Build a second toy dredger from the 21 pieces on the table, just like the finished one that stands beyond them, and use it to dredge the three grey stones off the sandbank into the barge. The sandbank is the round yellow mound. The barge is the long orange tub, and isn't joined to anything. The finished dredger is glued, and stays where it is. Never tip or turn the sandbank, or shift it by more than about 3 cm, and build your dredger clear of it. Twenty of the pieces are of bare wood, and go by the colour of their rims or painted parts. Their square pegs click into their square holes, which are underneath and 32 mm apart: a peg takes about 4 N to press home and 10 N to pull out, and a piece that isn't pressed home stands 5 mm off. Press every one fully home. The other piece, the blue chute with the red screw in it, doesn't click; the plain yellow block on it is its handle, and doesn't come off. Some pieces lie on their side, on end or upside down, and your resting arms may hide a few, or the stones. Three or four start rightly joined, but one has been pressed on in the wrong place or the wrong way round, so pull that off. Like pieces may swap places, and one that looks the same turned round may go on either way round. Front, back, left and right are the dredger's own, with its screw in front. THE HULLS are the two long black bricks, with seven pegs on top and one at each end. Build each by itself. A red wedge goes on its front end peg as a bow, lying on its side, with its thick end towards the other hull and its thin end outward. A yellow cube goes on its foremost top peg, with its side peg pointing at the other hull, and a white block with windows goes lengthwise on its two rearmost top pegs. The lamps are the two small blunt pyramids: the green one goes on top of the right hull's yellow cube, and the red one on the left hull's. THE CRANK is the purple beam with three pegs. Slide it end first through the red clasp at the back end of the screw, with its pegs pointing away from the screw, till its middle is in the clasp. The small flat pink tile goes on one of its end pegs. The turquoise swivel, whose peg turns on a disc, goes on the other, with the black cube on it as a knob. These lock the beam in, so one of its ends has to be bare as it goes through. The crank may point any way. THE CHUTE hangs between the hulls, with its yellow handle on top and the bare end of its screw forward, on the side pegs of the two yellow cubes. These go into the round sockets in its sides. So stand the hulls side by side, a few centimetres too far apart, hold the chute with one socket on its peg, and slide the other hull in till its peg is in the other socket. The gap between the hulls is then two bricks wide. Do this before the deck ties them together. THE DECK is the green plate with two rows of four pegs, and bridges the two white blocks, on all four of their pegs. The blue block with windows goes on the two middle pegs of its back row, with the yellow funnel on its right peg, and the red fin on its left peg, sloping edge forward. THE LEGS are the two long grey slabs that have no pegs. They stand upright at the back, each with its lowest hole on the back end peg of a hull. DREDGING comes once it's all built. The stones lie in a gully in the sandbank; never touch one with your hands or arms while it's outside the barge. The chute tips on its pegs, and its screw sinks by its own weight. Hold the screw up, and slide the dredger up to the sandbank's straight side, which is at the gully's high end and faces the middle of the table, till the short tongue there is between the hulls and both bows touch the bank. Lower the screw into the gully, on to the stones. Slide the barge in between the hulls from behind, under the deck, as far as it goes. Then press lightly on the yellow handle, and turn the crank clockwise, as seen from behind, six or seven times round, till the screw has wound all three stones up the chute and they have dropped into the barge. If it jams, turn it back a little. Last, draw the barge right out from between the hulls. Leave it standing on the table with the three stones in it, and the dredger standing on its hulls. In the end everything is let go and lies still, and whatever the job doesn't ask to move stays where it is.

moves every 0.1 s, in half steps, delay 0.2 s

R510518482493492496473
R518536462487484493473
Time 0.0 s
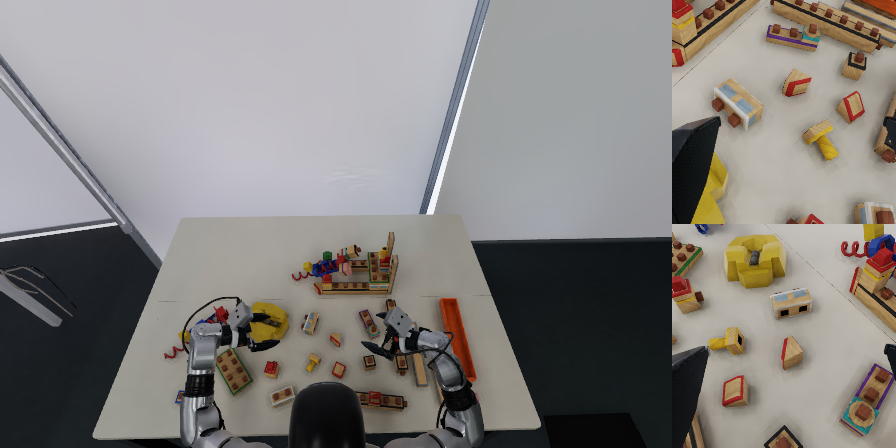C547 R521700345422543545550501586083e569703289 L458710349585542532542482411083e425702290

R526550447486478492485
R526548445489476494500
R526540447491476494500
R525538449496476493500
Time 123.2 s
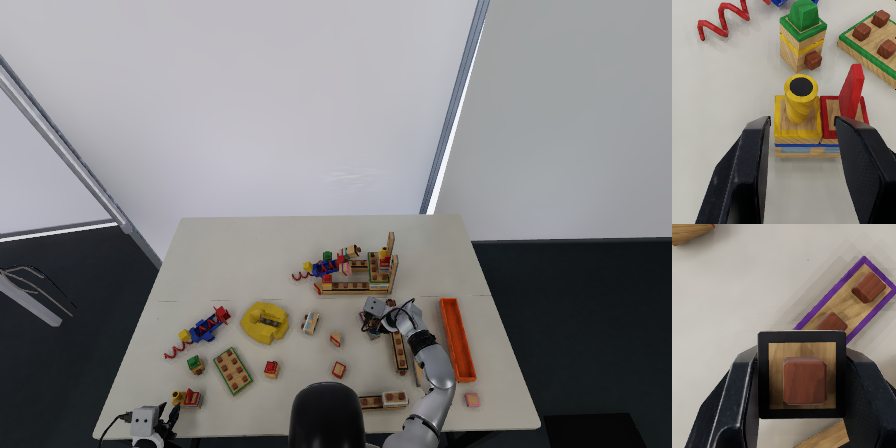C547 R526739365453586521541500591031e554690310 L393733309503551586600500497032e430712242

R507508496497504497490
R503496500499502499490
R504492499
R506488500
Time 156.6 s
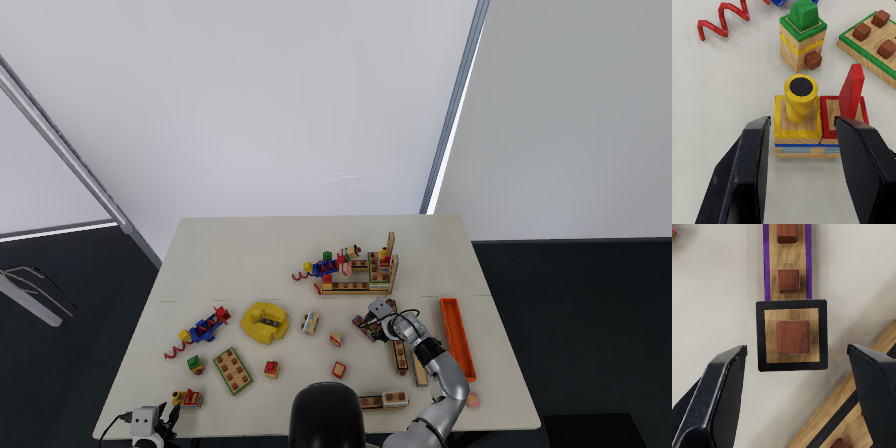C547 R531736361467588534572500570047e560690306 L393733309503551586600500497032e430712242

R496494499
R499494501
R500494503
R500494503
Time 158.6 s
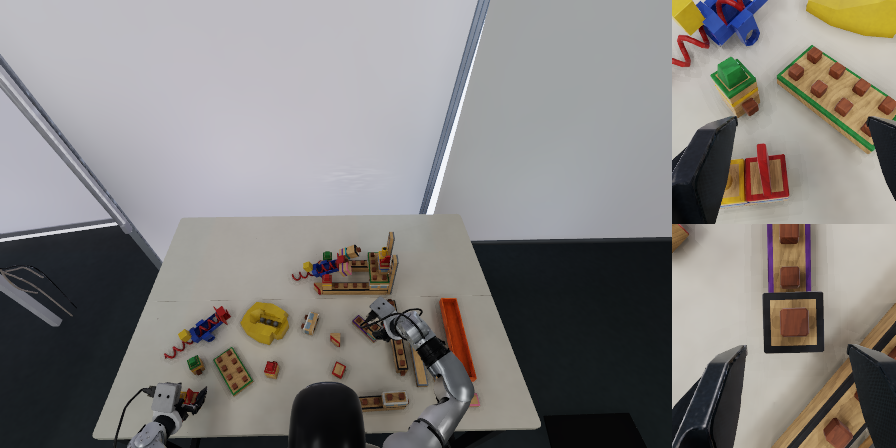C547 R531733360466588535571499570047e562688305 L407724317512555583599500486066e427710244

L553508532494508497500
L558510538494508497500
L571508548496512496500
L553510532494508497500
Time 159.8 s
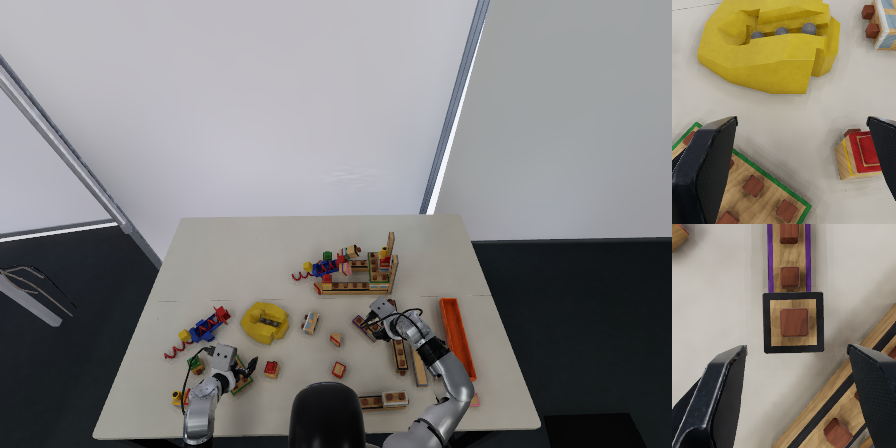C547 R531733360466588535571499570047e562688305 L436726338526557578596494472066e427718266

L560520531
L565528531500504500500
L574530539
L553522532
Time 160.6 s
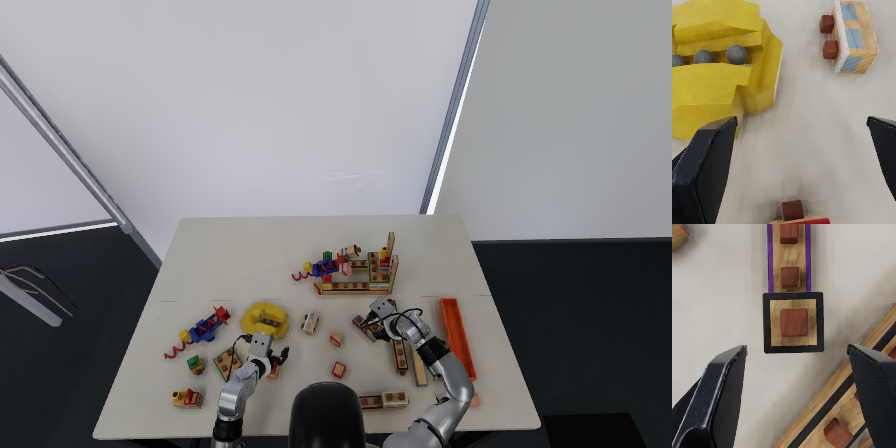C547 R531733360466588535571499570047e562688305 L457736350529557577595494469066e437724277

L551514528506502503500
L544514527507500504500
L547516526509500503500
L538512524509500503500
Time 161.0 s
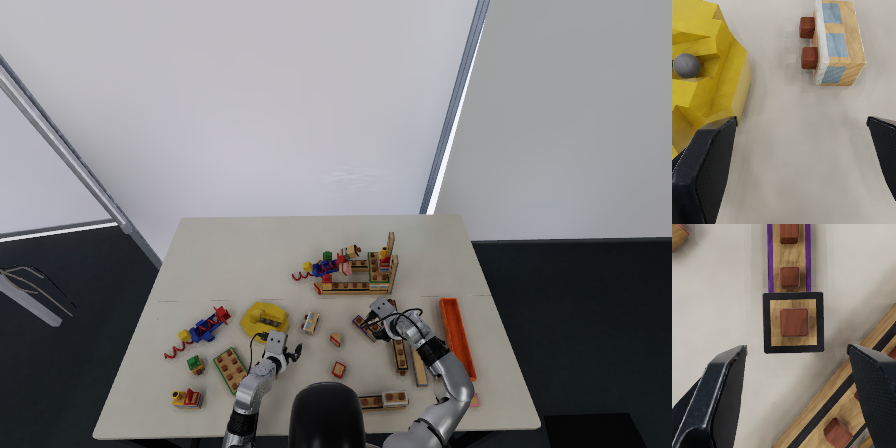C547 R531733360466588535571499570047e562688305 L464740353527557578595495470066e441726278

L534504520509500503500
L530500518507502504500
L527498518506502503500
L526498520507502501500
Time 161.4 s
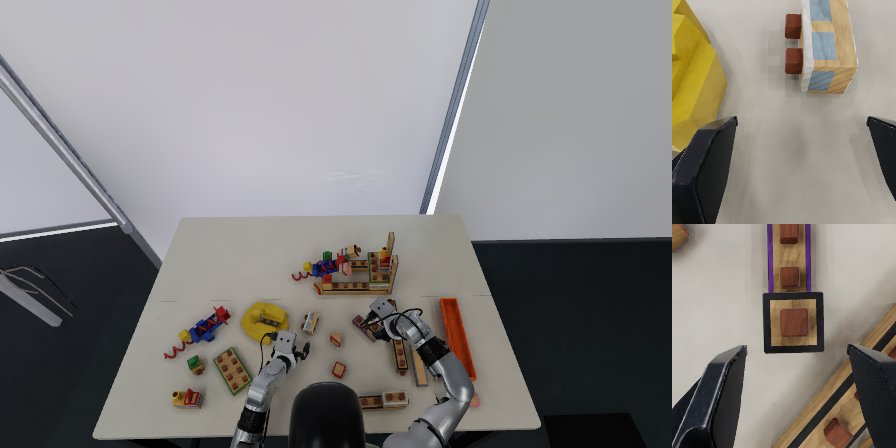C547 R531733360466588535571499570047e562688305 L470745357525555580596497473066e446727279

L526498517507502501500
L524496518507504501500
L526494517507504501500
L523492514507504501500
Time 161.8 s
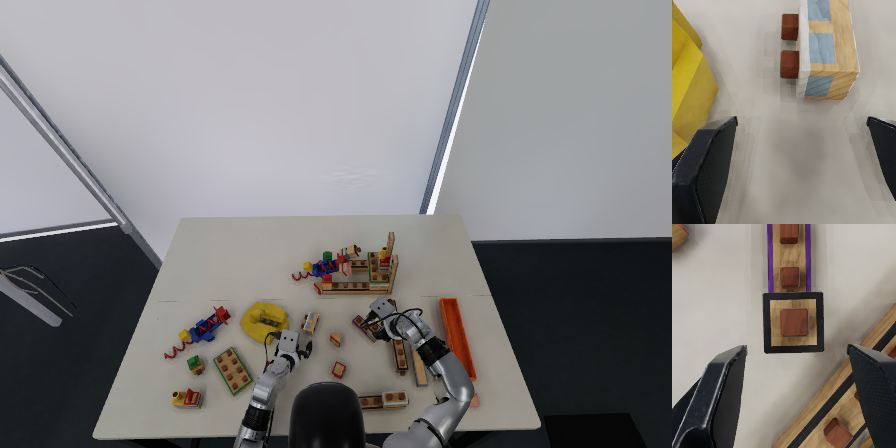C547 R531733360466588535571499570047e562688305 L471747359523555580597498474066e447728280

L521490510506504500500
L520486508504504501500
L521484507506506500500
L520486505504506501500
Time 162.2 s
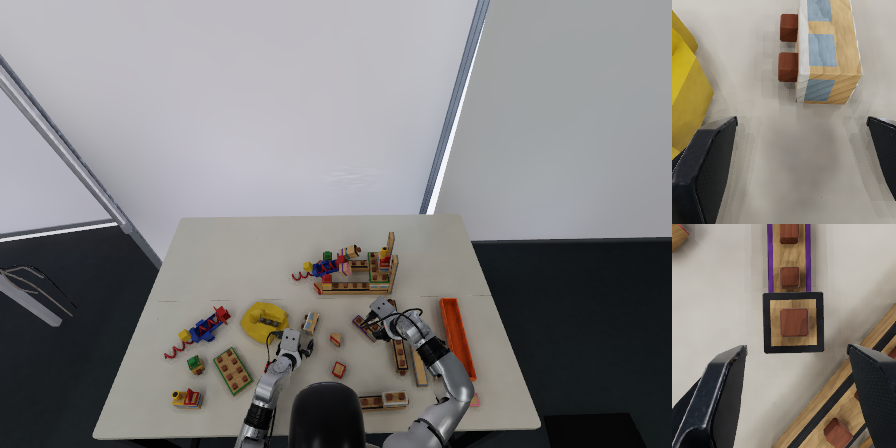C547 R531733360466588535571499570047e562688305 L472748360522554581597498474066e448728280

L518486504504506501500
L513488504
L510492501
L506496503
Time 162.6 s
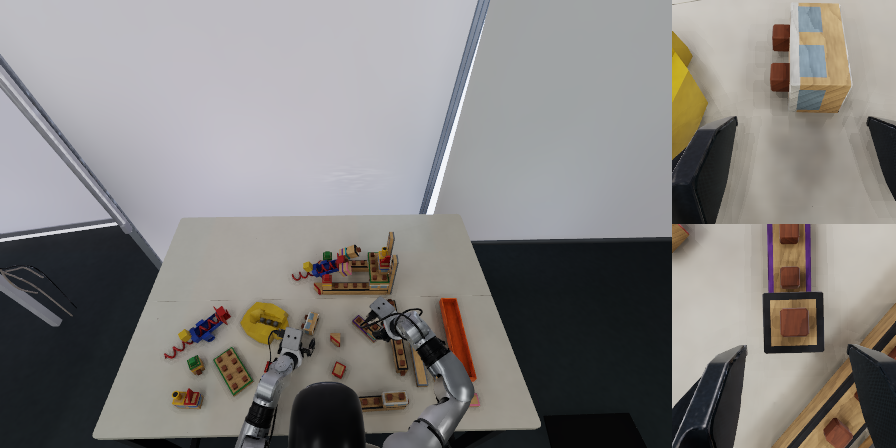C547 R531733360466588535571499570047e562688305 L473747360523554581596499473066e448727281

L504498501
hold
hold
hold
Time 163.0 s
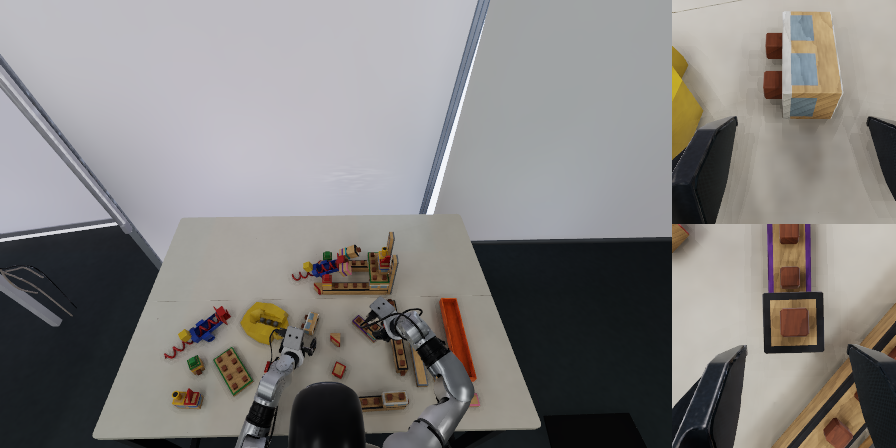C547 R531733360466588535571499570047e562688305 L474746361524553581596500472066e449727282

hold
L503506514503498500500
L506512528
L507518538
L507522538
L506522531
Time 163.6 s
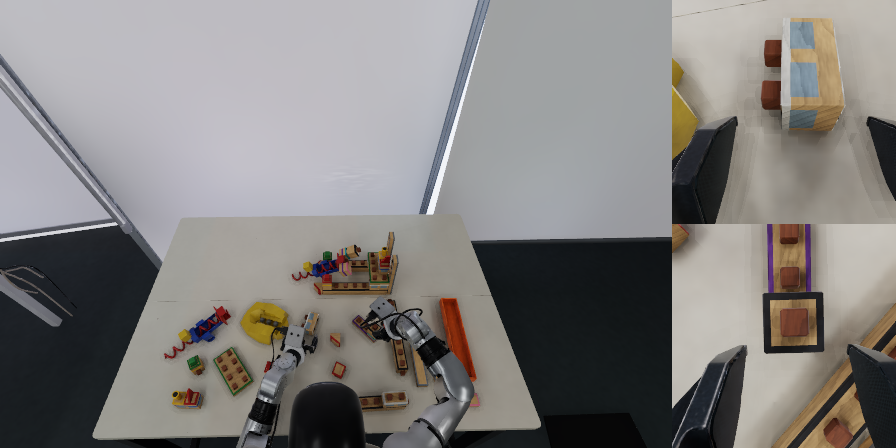C547 R531733360466588535571499570047e562688305 L475747364523552582596500473066e450727283

L504520527
L503514523
L503512520
L503506511
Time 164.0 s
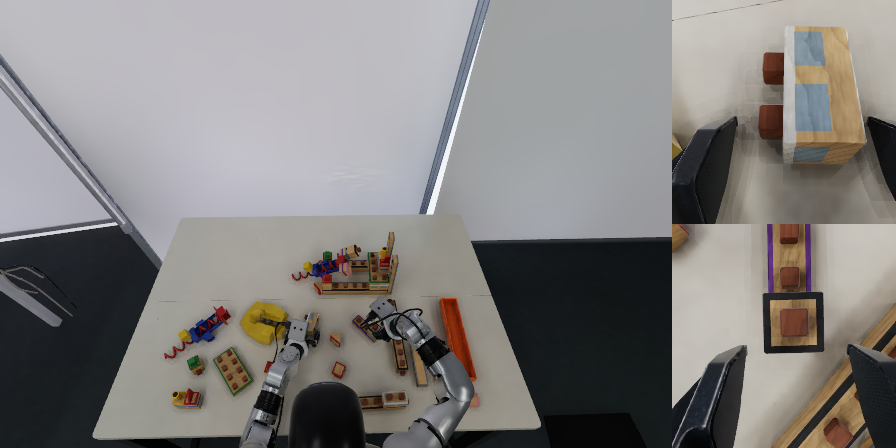C547 R531733360466588535571499570047e562688305 L476750369523552582596500473066e452726288

L503502506
L501500501503500500464
L501500501501500501464
L500498503501500501477
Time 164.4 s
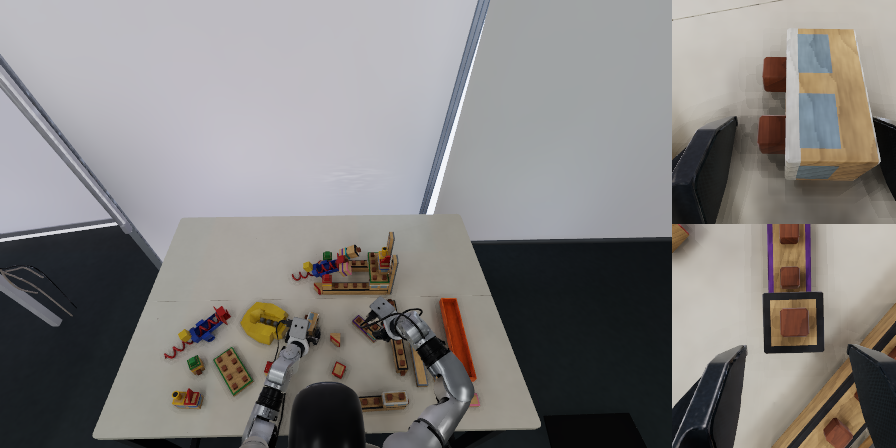C547 R531733360466588535571499570047e562688305 L476752371523552582596500473060e453725289

L500500500500500500488
L500500500500500500488
L500500500500500500488
L500480500
L500458500
L514444486516520501490
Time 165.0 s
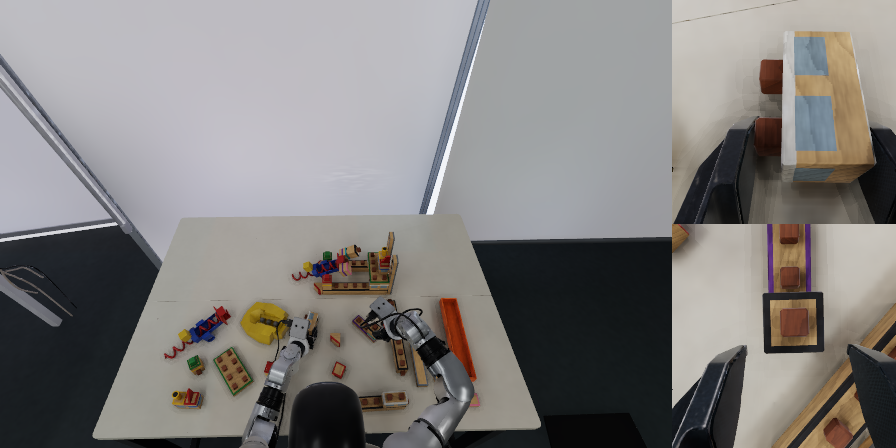C547 R531733360466588535571499570047e562688305 L477751371523552582596501473043e452725289

L527440473531538503490
L553444451545556505490
L577444439551566505490
L589444436554572505490
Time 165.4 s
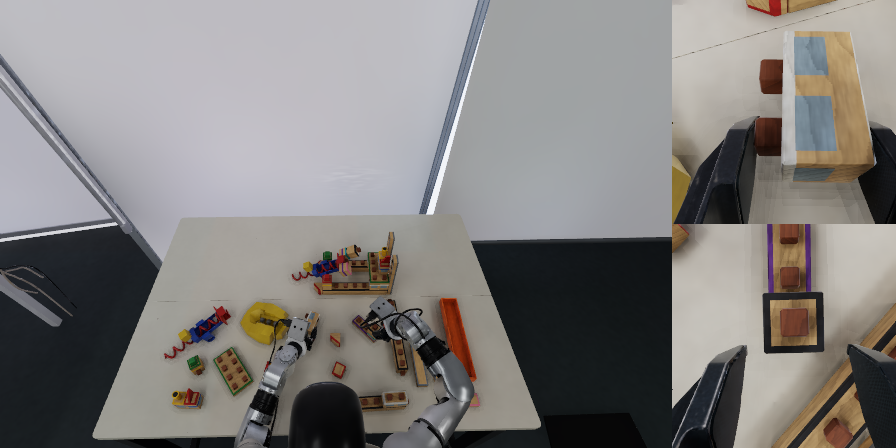C547 R531733360466588535571499570047e562688305 L479745368533545583592506461043e448725287

L593448437551574505490
L596458440550574507490
L591474441545574508490
L589478441548572511490
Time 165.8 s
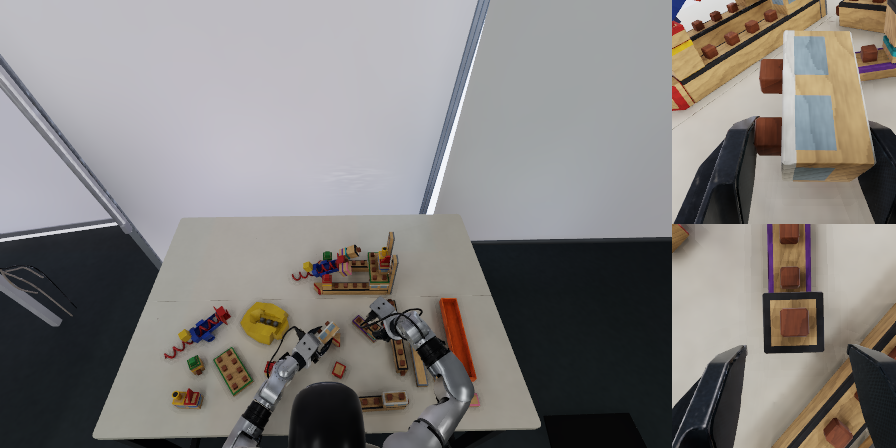C547 R531733360466588535571499570047e562688305 L494736357566523571567525430043e443725282

L583486441548570514490
L579492440548568517490
L573498440550566521490
L556502446547556521490
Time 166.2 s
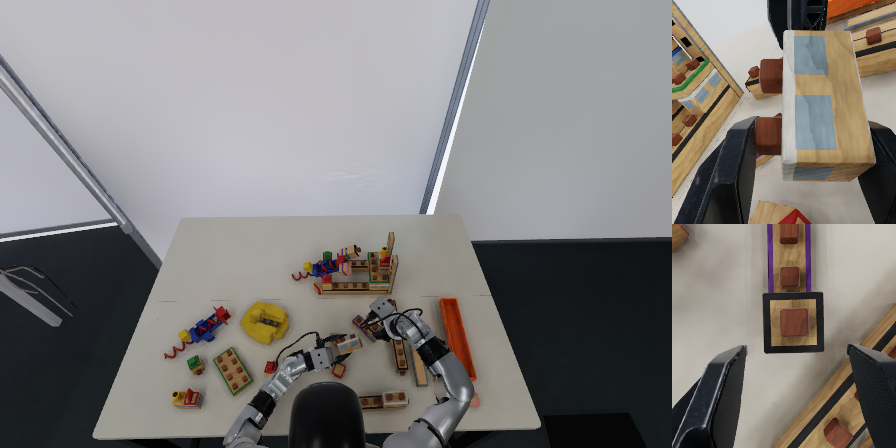C547 R531733360466588535571499570047e562688305 L511732347591512540529551419043e445723289

L545506452543550519490
L528504466533538515490
L517502477527530513490
R504478482496498521509 L506500491514516506490
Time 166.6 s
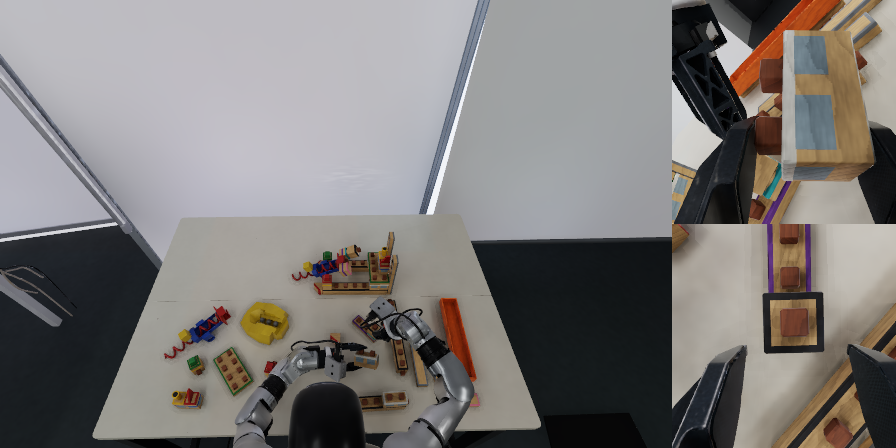C547 R531733360466588535571499570047e562688304 L522732337598518510494574433043e450719297

R508456463492496540509 L501496499506506500490
R488436432481490560505 L499494504
R458428408471482572500 L499490504
R464454400469476571500 L497490506
